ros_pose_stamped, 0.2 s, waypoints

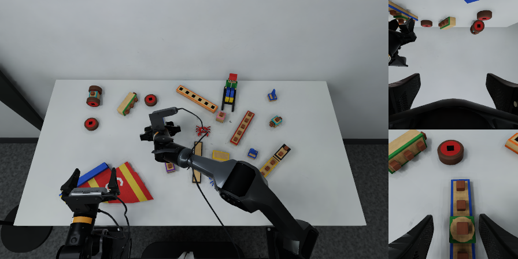R 401 141 45, 67 20 -71, 27 -96 -2, 54. L 182 297 180, 97 3 -22, -3 100 0, 100. Camera -4 14 884, 42 -1 -91, 1 -100 1
right_pose: {position: {x: 0.4008, y: 0.1415, z: 0.0447}, orientation: {x: -0.917, y: -0.124, z: -0.375, w: 0.060}}
right_gripper: {position: 0.0538}
left_pose: {position: {x: 0.1819, y: 0.2973, z: 0.1802}, orientation: {x: -0.012, y: 0.781, z: 0.012, w: 0.624}}
left_gripper: {position: 0.0998}

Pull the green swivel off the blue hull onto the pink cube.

right_pose: {position: {x: 0.4044, y: 0.1399, z: 0.0455}, orientation: {x: -0.916, y: -0.121, z: -0.379, w: 0.057}}
right_gripper: {position: 0.0525}
